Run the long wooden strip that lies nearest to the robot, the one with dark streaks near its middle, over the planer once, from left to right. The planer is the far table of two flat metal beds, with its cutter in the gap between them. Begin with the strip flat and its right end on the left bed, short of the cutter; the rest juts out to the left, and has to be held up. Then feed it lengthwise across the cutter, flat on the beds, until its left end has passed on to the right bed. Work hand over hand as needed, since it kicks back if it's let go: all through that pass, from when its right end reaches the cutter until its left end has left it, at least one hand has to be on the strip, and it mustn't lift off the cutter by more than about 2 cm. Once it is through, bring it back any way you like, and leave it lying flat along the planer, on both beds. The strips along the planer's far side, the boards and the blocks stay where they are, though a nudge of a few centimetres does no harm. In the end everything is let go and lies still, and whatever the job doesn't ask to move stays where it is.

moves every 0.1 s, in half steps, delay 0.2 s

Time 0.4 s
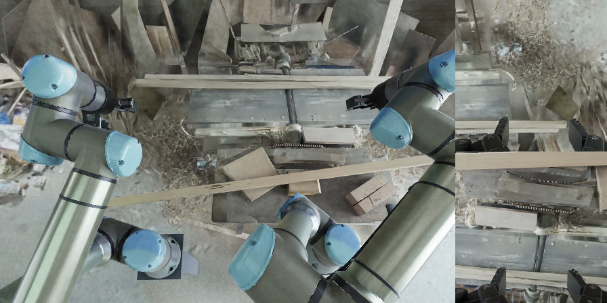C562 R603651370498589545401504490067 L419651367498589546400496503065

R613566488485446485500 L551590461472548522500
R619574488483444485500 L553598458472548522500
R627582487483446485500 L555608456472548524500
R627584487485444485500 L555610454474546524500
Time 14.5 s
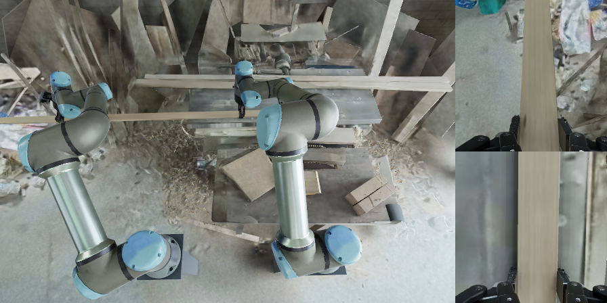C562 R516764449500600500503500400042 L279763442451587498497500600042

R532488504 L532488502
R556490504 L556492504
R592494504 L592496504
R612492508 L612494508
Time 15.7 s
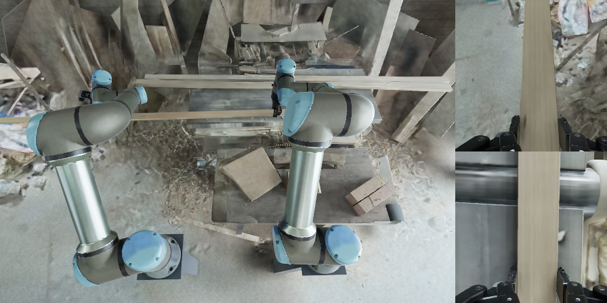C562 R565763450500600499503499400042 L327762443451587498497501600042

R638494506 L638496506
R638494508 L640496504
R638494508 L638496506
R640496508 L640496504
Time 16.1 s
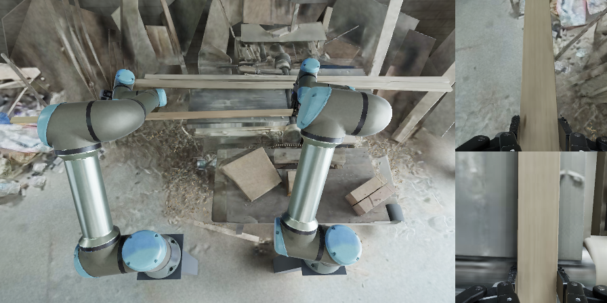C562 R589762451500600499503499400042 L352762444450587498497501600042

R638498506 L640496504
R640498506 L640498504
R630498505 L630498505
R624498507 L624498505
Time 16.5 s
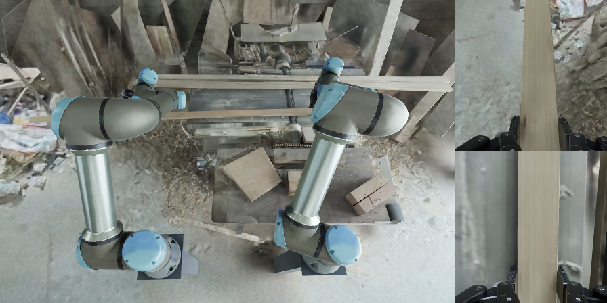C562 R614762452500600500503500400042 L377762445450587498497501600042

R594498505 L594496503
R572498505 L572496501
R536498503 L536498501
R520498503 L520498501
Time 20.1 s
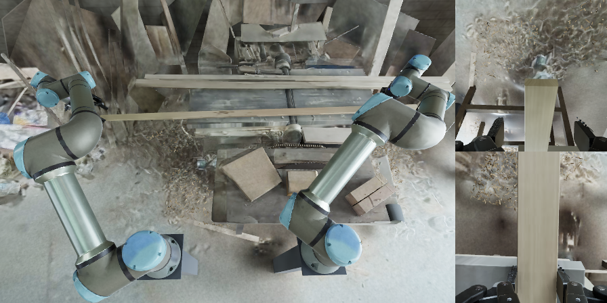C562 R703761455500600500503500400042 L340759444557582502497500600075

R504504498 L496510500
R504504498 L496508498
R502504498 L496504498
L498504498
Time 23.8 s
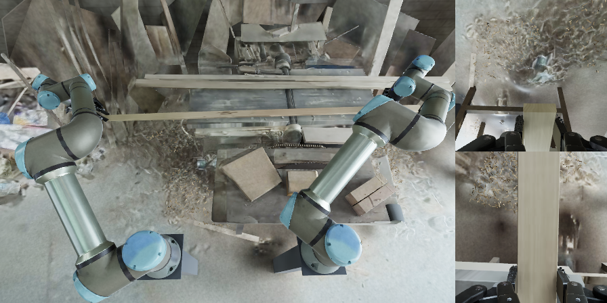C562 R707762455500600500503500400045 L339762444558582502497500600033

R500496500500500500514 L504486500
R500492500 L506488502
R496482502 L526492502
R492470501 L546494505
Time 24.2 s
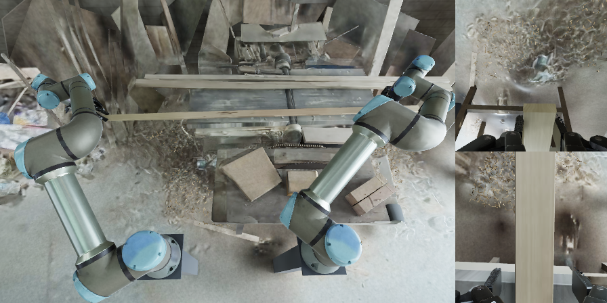C562 R707762454500600500503500400075 L340761443558582501497501600033

R474464502 L576492505
R454466501 L590492506
R434478501 L606492505
R424486501 L610494506
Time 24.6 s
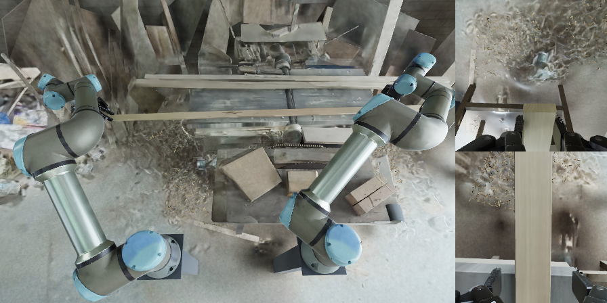C562 R704759454500600499503499400075 L348761443558582501497501600033

R416492500 L614492506
R412492500 L614492508
R412492500 L614494506
R412494500 L612494506
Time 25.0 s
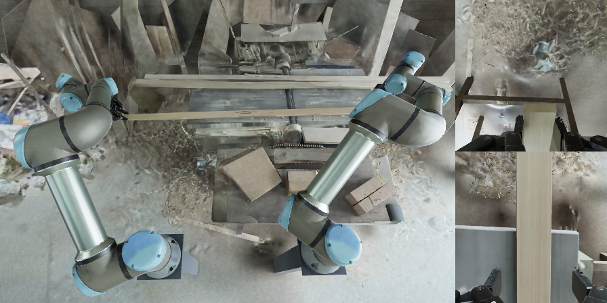C562 R690757454500600499503499400075 L368761444557582501497501600033

R414494500 L612492506
R414494500 L612492506
R414494500 L614492506
R412494500 L614494504
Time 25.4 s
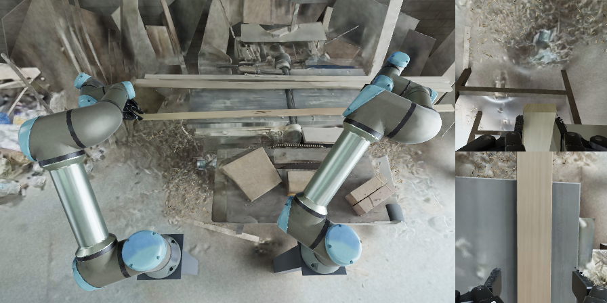C562 R675757453500600499503499400075 L388761445557582501497501600033

R414494500 L612494506
R412494500 L612494506
R414494500 L614492506
R412494500 L614492506
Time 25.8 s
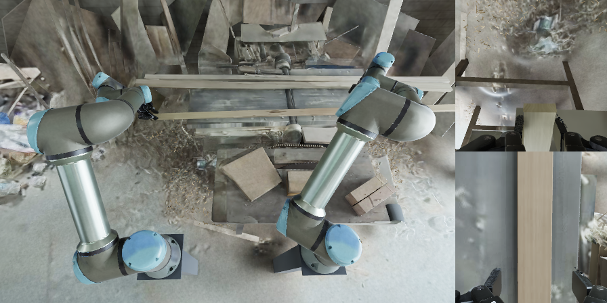C562 R659757453500600499503499400075 L408761445557582501497501600033

R414494498 L614492506
R412494498 L612494504
R414494498 L612494504
R412494500 L612494504
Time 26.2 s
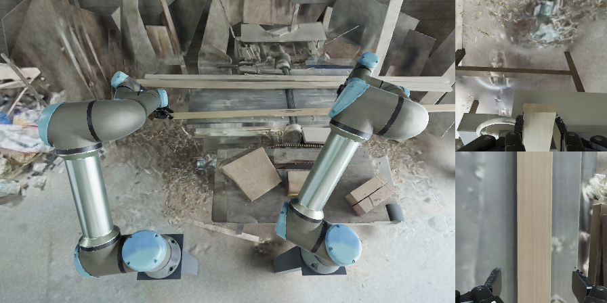C562 R644757453500600499503499400075 L428761446557582501497501600033

R414494500 L614494506
R414494500 L614494504
R418496498 L614494504
R420496498 L612494504
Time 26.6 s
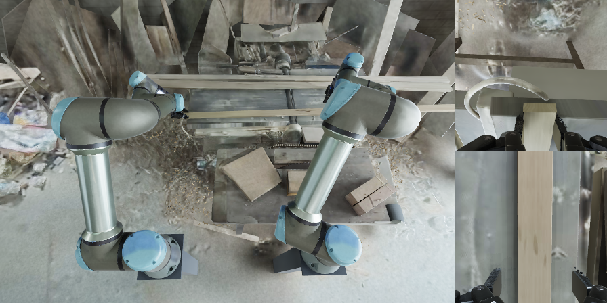C562 R628757452500600499503499400075 L448761447557582501497501600033

R434496499 L612494504
R448494500 L612494504
R472496500 L612498502
R484496501 L612500502
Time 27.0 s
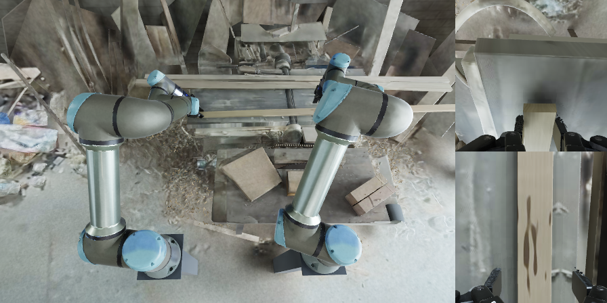C562 R615757452500600499503499400075 L468760447557582502497500600033

R496504502 L612498504
R496510500 L614498506
R498520500 L606498505
R498528498 L598498505
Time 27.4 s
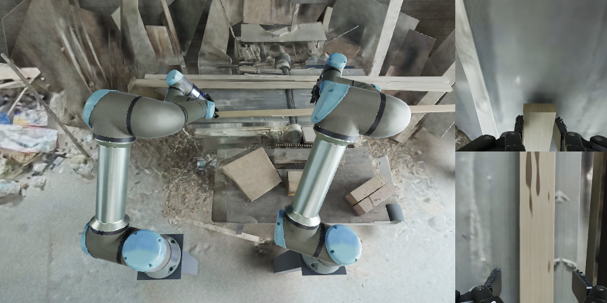C562 R612757452500600500503500400075 L487760448557582502497500600033

R498526500 L574498503
R498520500 L554498502
R498510500 L528498500
R498506500 L516498501
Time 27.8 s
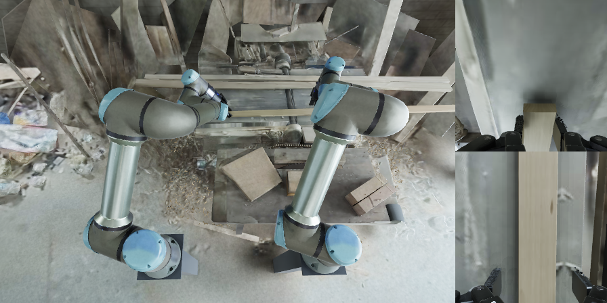C562 R612761452500600500503500400075 L503760448557582502497500600033

L506498500
L504498502
hold
hold
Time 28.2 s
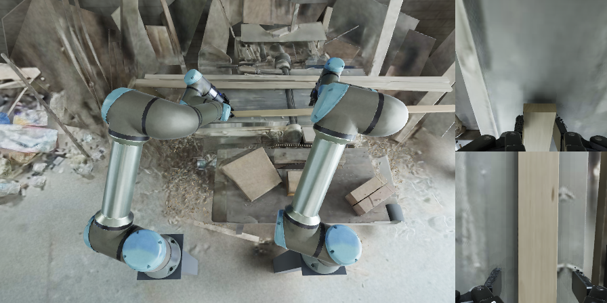C562 R612762452500600500503500400075 L505760449557582502497500600033

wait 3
R500500500500500500460
R500500500500500500460
R500500500500500500460
R500500500500500500470
R500500500500500500484
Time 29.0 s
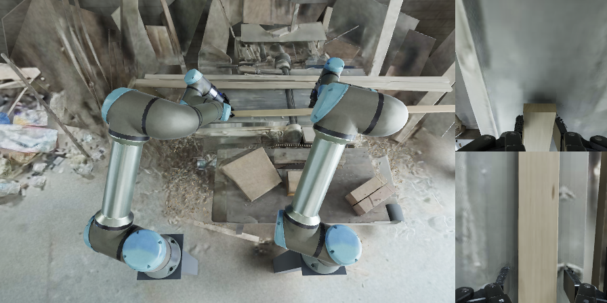C562 R612762452500600500503500400052 L506760449557582502497500600033

R500500500500500500488
R500500500500500500488
R500500500500500500488
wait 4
R500498500
L500500498
R504496500 L504502498
R508494501 L508502499
R530494502 L530502500
R550494504 L550502502
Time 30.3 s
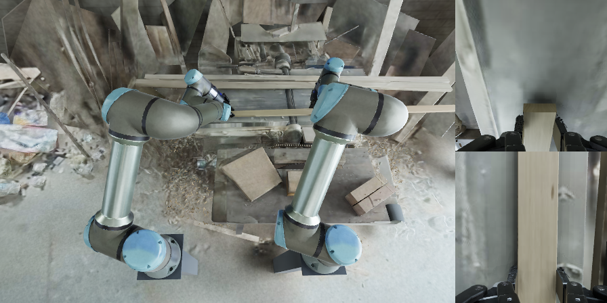C562 R612762452500600499503499400041 L506760448557582502497500600033

R582496504 L584502504
R600496505 L602502503
R620498506 L620502504
R622498507 L624502503
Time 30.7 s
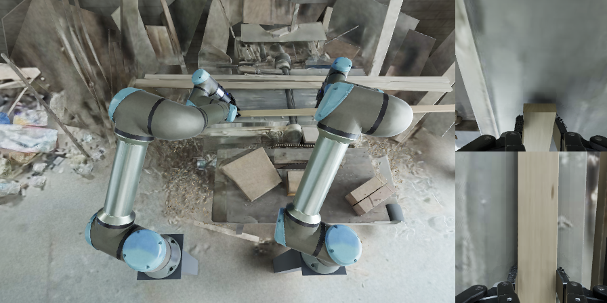C562 R623762452500600499503499400041 L516760449557582502497500600033

R626498505 L628502503
R626496505 L626502503
R626496505 L626502503
R626498505 L626504503
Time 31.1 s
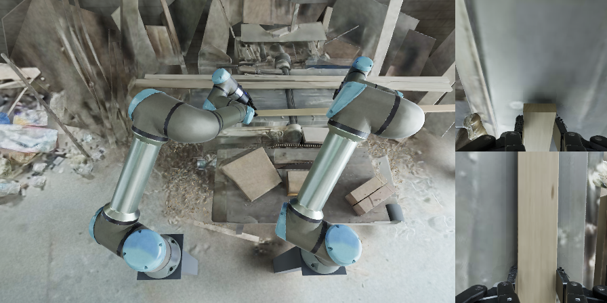C562 R645762453500600499503499400041 L539760450557582502497500600033

R626498505 L626504503
R624498505 L626504503
R624496505 L626502503
R626498505 L626502503
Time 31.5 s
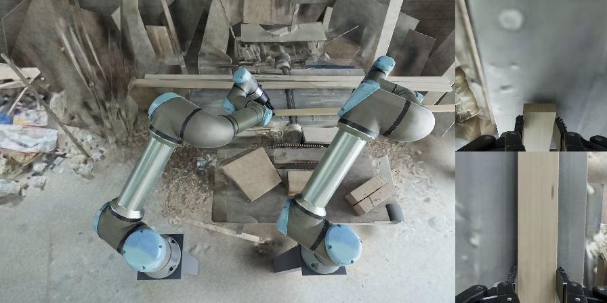C562 R668762453500600499503499400041 L562760450557582502497500600033

R624498505 L624504503
R626498505 L626504503
R622496505 L622504503
R618498504 L618504502
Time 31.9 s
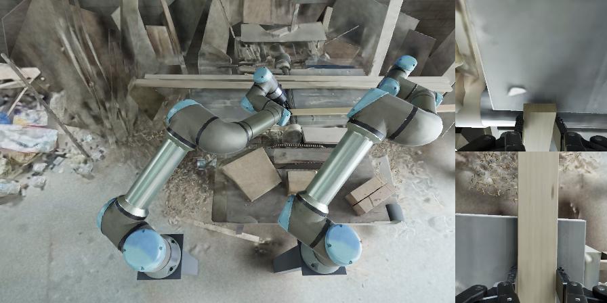C562 R691762454500600499503499400041 L585760451557582502497500600033

R594498505 L594504503
R576498503 L576506501
R542498501 L542504499
R524498502 L526504500
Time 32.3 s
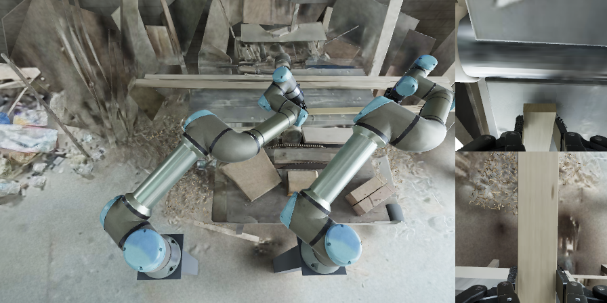C562 R711762455500600499503499400041 L604760452557582502497500600033

R506498500 L506504498
R504496502 L504504500
hold
R500496502
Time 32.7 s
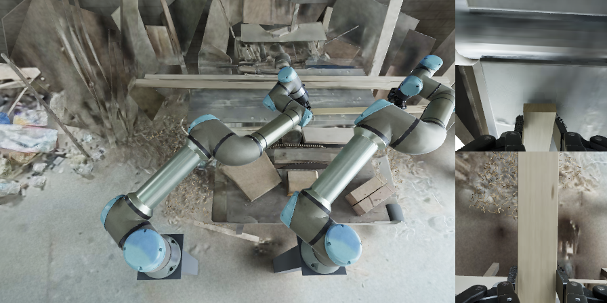C562 R715762455500600499503499400041 L609760452557582502497500600033

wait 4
R500496502 L500500500
R500494502 L500498500
R492486501 L494490500
R486478501 L486482499
R460470501 L460474499
R438464504 L438472500
R400472501 L400480499
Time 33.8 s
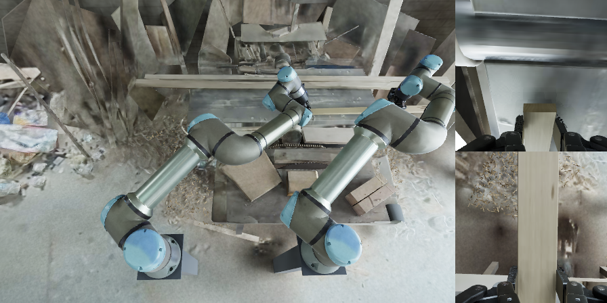C562 R714761454500600499503499400041 L607759451557582501497500600033

R380478500 L380486498
R356488500 L356494496
R350488499 L350496497
R346490499 L346496497
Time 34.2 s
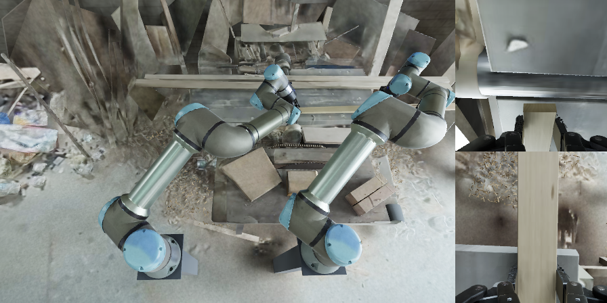C562 R696758454500600499503499400041 L590756451557582501497500600033

R348488499 L348496497
R344490499 L346496497
R344490499 L344496497
R346492497 L344496497
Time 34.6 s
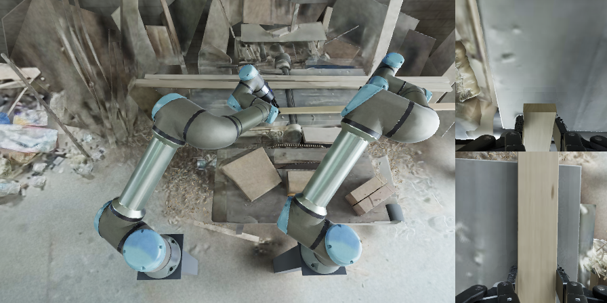C562 R668758453500600499503499400041 L562756450557582501497500600033

R346492499 L346496497
R346490499 L346496497
R346490499 L344496497
R346492499 L346496495
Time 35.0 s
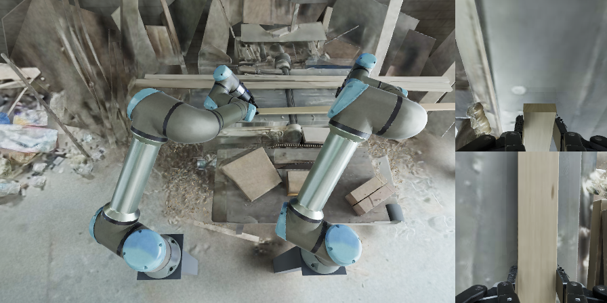C562 R640758452500600499503499400041 L534756449557582501497501600033

R346492499 L344498497
R346492497 L344498495
R344492497 L344498495
R344492497 L344498495
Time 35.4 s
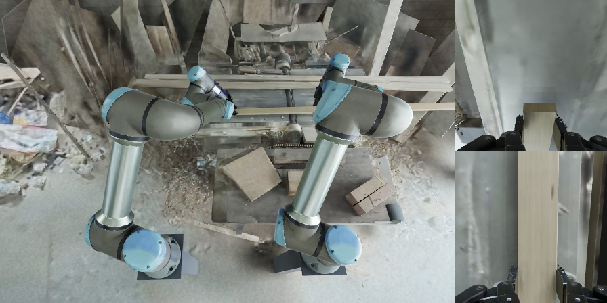C562 R612758452500600499503499400041 L506756448557582501497500600033

R346494499 L344498495
R346492497 L344498495
R344492497 L344498495
R346492497 L344498495
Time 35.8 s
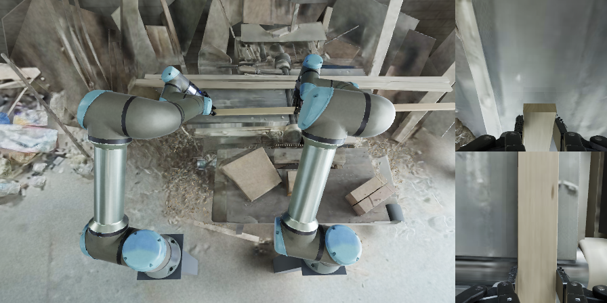C562 R584758451500600499503499400041 L478756448557582501497500600033

R346492499 L346498495
R356498500 L356500496
R370500499 L368502497
R400506499 L400508497
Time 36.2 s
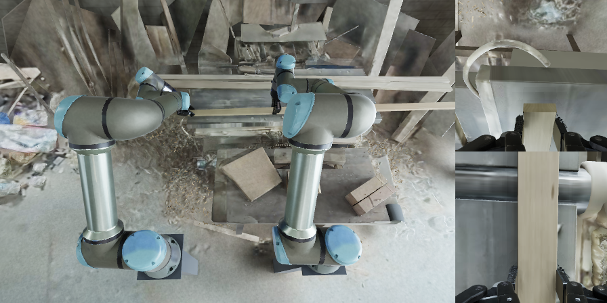C562 R557757450500600499503499400041 L450756447557582501497500600033

R422510500 L422514498
R458518501 L456522499
R476520502 L474524500
R494518502 L492524499
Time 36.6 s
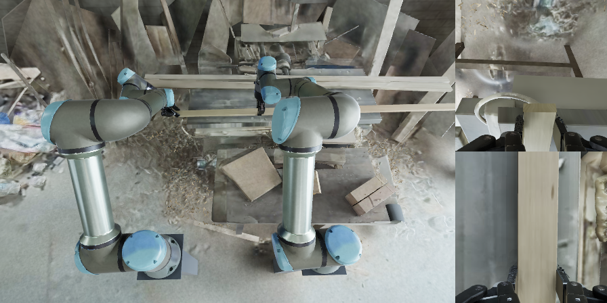C562 R539759449500600499503499400041 L433757446558582502497500600033

R496516502 L494520500
R498510502 L496514500
R498506500 L496510498
L498504498
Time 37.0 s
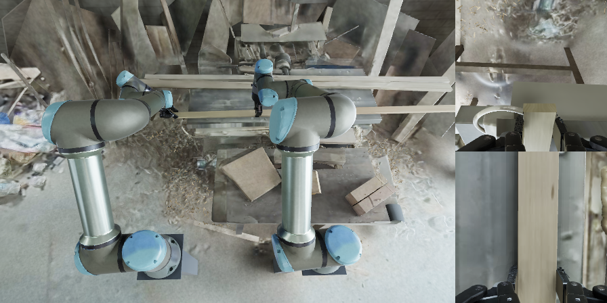C562 R538762450500600500503500400041 L431760446558582502497500600033

L498504500
L498502500
hold
hold
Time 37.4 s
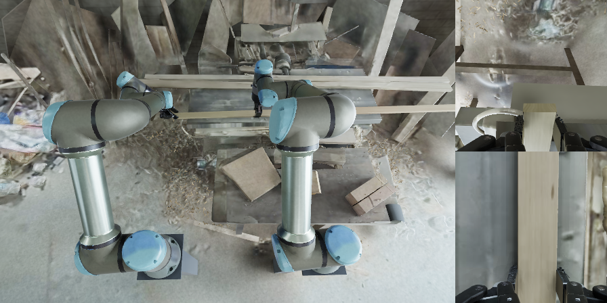C562 R537763450500600500503500400041 L431761446557582502497500600033

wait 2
R498500500500500500534 L498500500500500500540
R498500500500500500534 L498500500500500500540
R498500500500500500534 L498500498500500500540
R500500500500500500524 L498500500500500500530
R500498500500500500512 L498498500500500500518
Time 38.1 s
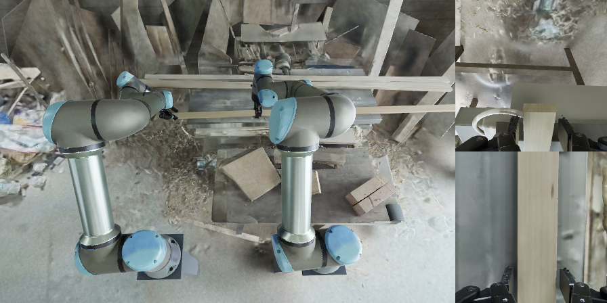C562 R537763450500600500503500400057 L431761446557582502497500600050

R500496500 L498496500500500500506
R500478500 L498478500
R500460500 L498460500
R500422502 L498422502
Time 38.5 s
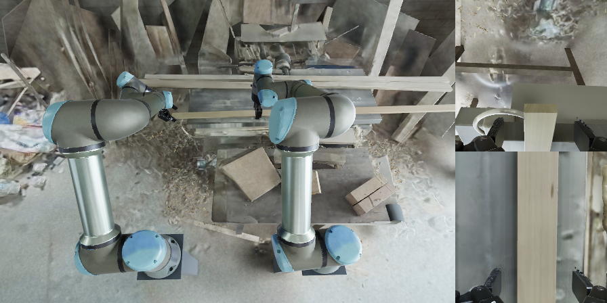C562 R537763449500600500503500400075 L431761446558582501497501600074

R500400502 L498400502
R500382504 L498382504
R500380502 L498380502
R500396502 L498396502
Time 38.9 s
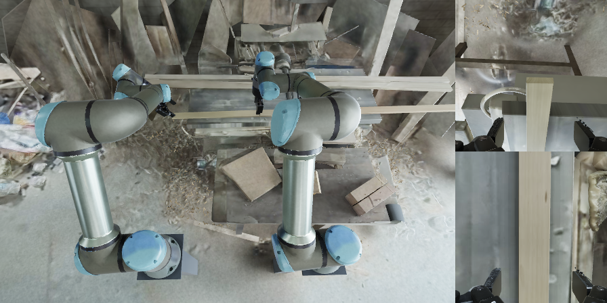C562 R537750449500600499503499400075 L431748446558582501497501600074

R500414502 L498412500
R500448502 L498448502
R500466502 L498468502
R500486500 L498488502
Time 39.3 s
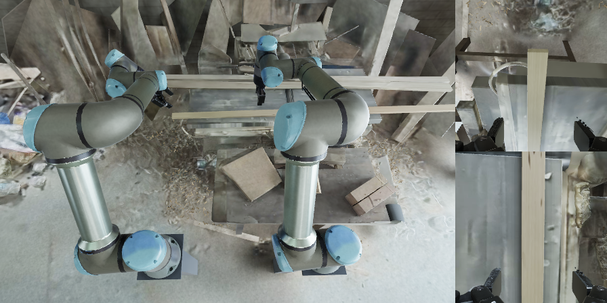C562 R537733450500600499503499400075 L431732446558582501497501600074

R500490502 L498490500
R500494500 L498492502
R500494500 L498492502
R500494500 L498494500
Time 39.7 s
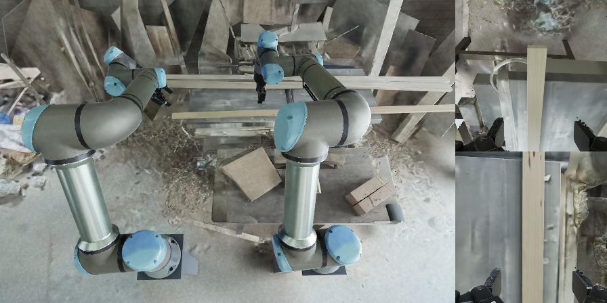C562 R537731450500600499503499400075 L431730446558582501497501600074

R500496500 L498496500
R500496500 L498496500
L498496500
L498496500
L498496500
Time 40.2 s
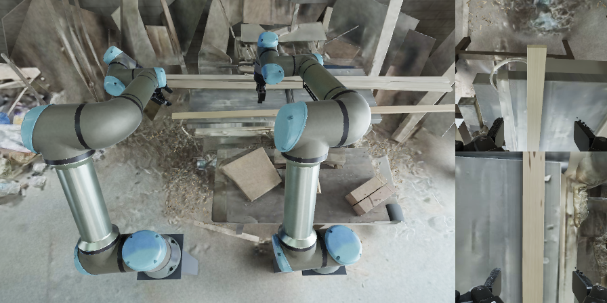C562 R537730450500600500503500400075 L431729446558582501497501600074

hold
hold
hold
hold
hold
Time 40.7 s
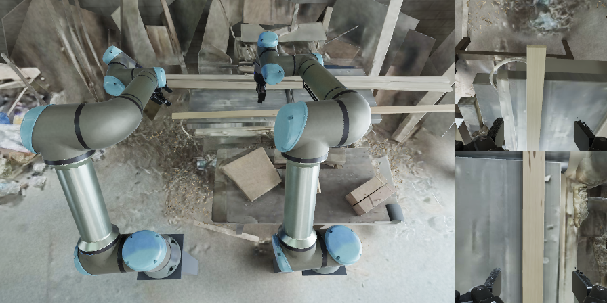C562 R537730450500600500503500400075 L431729446558582502497500600074

hold
hold
hold
hold
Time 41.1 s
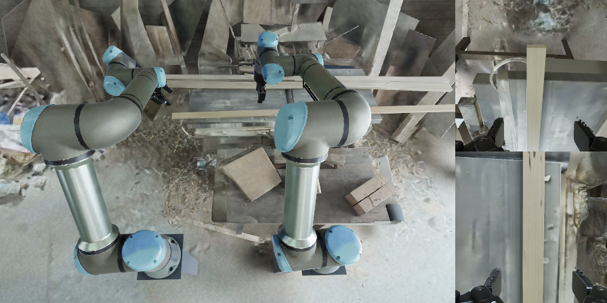C562 R537730450500600500503500400075 L431729446558582502497500600074

hold
hold
hold
hold
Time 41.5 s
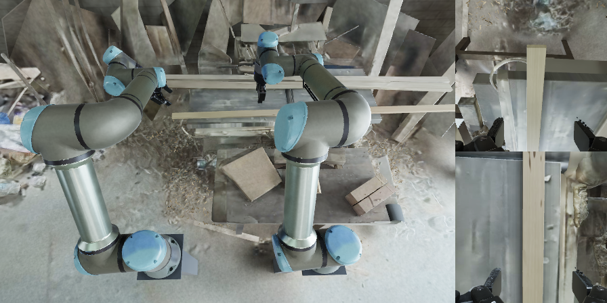C562 R537730450500600500503500400075 L431729446557582502497500600074

hold
hold
hold
hold
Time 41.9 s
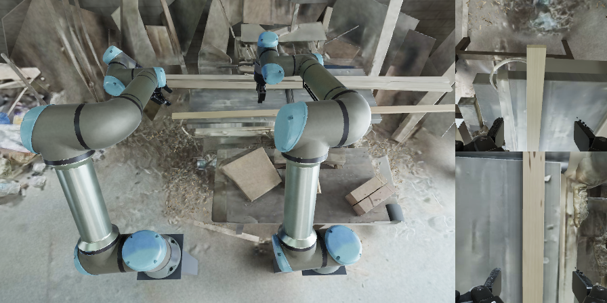C562 R537730450500600500503500400075 L431729446557582502497500600074

done
